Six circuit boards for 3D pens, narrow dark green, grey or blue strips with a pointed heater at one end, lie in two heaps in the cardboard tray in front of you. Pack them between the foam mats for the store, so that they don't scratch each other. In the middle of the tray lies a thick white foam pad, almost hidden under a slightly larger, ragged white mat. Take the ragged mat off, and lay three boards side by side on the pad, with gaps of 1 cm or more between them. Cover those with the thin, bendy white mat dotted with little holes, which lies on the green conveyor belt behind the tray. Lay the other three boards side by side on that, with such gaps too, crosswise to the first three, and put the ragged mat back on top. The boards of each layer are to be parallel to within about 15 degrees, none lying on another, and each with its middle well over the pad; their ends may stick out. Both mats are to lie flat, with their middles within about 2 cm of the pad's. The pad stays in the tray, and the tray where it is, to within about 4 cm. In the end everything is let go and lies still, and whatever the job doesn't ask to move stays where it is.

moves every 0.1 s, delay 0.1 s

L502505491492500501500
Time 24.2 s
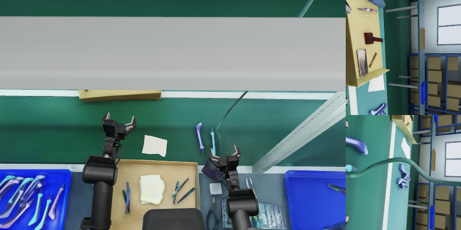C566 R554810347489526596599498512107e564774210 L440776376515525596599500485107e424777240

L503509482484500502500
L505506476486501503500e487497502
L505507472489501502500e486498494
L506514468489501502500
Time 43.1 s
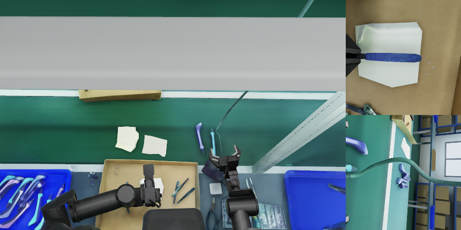C566 R554810347489526596599498512107e564774210 L475829287501600500599499510007e394758259

L508506503500499500494
L505509502
L505509502500499500494e504498509
L504508501e503496510
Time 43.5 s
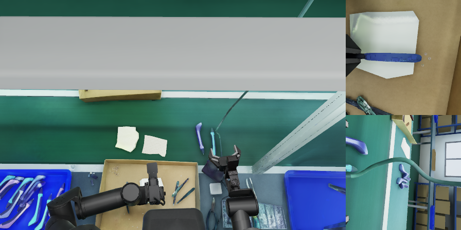C566 R554810347489526596599498512107e564774210 L477832287501600499599499512007e396758262

L503506502
L502504501
L501504501
L501506501
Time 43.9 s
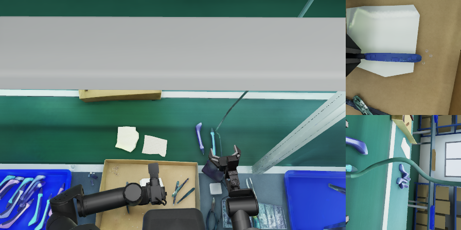C566 R554810347489526596599498512107e564774210 L478834288501600499599499512007e397758264

L501506500e501495509
L501503499e500495508
hold
hold
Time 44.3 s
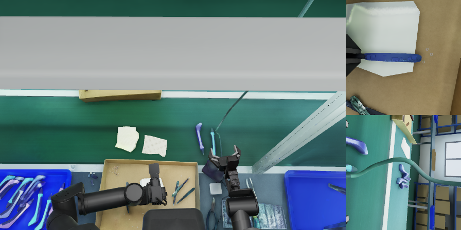C566 R554810347489526596599498512107e564774210 L478836288501600499599499512007e398757266

hold
L499499501500499500514
L499499501500499500513
L498490499500499500510
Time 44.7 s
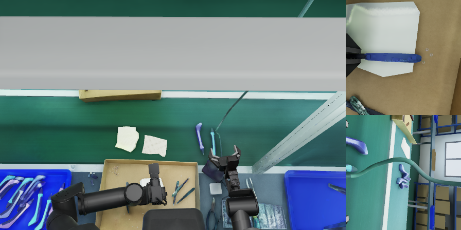C566 R554810347489526596599498512107e564774210 L478836288501600499599499512017e397756266

L497482498
L485484494501497500500e482485499
L473488490501496500500e473480493
L471491486500497500500
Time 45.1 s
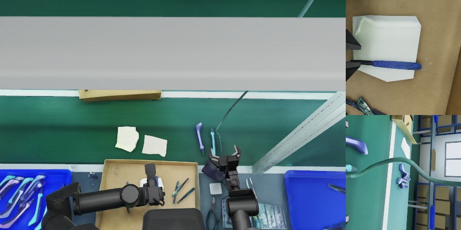C566 R554810347489526596599498512107e564774210 L472830286500600500599500516019e391752264

L472495486499496500500
L470499484499496500500
L467500484500496500500
L480500490
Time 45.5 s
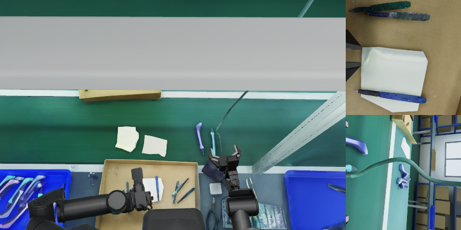C566 R554810347489526596599498512107e564774210 L459828280501600500598499521019e382746258

L482502490500497500506
L480503489500496500506
L477505487499497501500
L485503491
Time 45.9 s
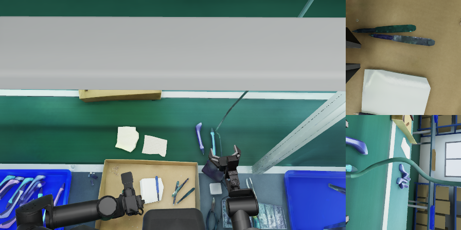C566 R554810347489526596599498512107e564774210 L451830276500600500597500526024e376740252

L488503493500498500500
L490504494500497500500
L490504494499497500500
L492504495
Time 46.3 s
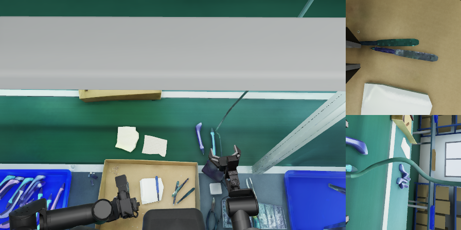C566 R554810347489526596599498512107e564774210 L447831275501600500596499529024e373737250

L493503496500498500500
L495503497
L495503497500497500500
L494503496500496500500
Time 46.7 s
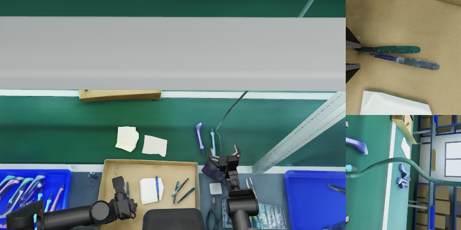C566 R554810347489526596599498512107e564774210 L445832274501600500595499531024e372736248

L494503496500496501500
L497502497
L500501498
hold
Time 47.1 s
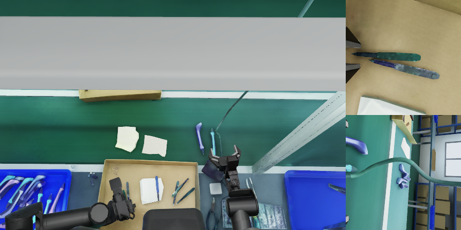C566 R554810347489526596599498512107e564774210 L443833273500600500594500535024e372736247

hold
L499504499500501500500
L498509498500503500500
L498513498
L499515498
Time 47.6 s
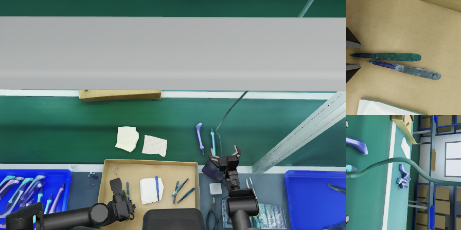C566 R554810347489526596599498512107e564774210 L443836273500600500595500532024e372737247

L500512498
L500508499
L501503500500500499476
L501501499500500499476
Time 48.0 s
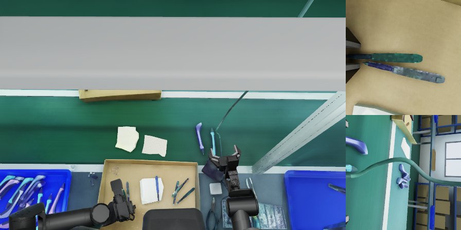C566 R554810347489526596599498512107e564774210 L443839273501600500595499532010e373738248

L500501499499500500488
L499501499499500500495
L499500500500500500495
L499500500500500500495
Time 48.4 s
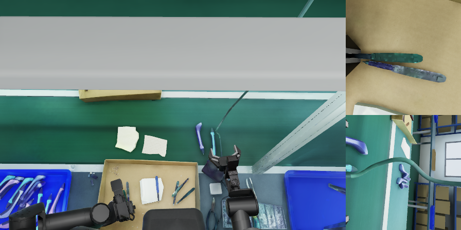C566 R554810347489526596599498512107e564774210 L443839272501600500595499532007e373738248

L501493500
L502485501
L514480509500503500495
L524480515501505500495
L527484515502504498495
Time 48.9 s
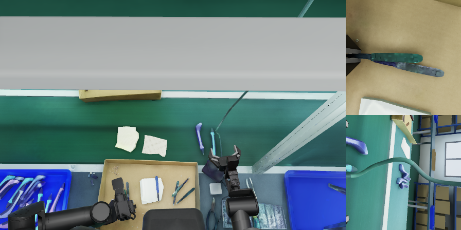C566 R554810347489526596599498512107e564774210 L448832275500600499596500528007e375740251

L528492515501504499495
L531497517500505500495
L533498519501505499495
L529499517501504499495
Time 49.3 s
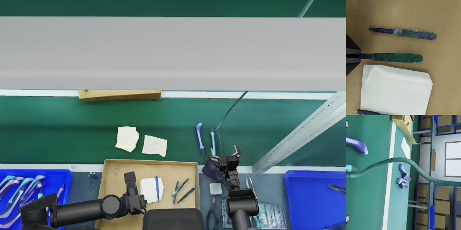C566 R554810347489526596599498512107e564774210 L459831280500600500597500523007e381745257

L525500514500504499495
L521501513500504500495
L514500510
L510503507501502499495
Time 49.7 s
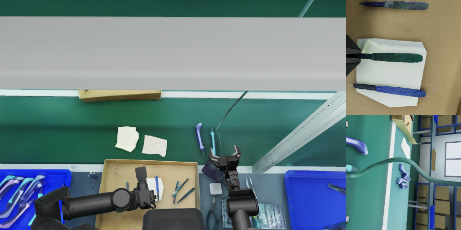C566 R554810347489526596599498512107e564774210 L467831284500600499598500518007e387750262

L507507505501503499495
L506508504500503500495
L506506503500503500495e507499512
L505505503e505497512
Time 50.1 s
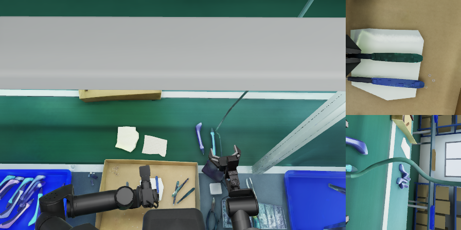C566 R554810347489526596599498512107e564774210 L470834285501600499599499514007e390751264

L502503503
L502504502
L502505501500501500495
L501505500
